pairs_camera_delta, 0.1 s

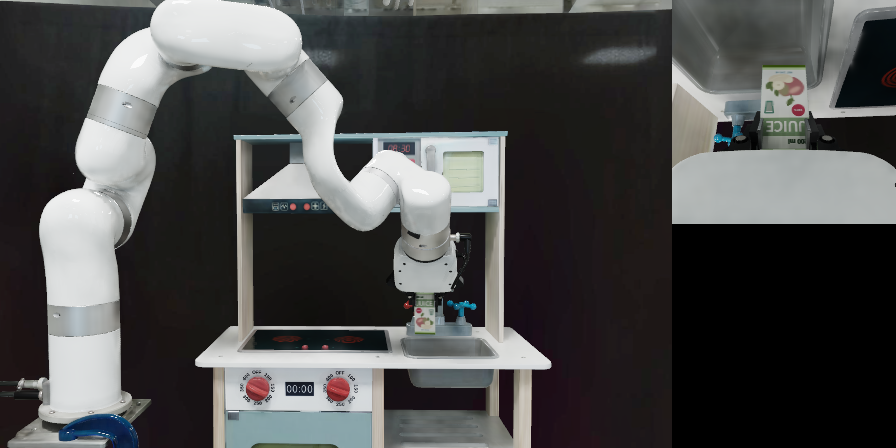R 161 140 1093, 11 68 73, -99 0 14, 31. Camera 269, -1 -100 -4

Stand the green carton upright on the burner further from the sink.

position x=-51 y=-9 z=+9 rotation rx=+0.0 ry=-0.2 rz=+0.1 grip=-3
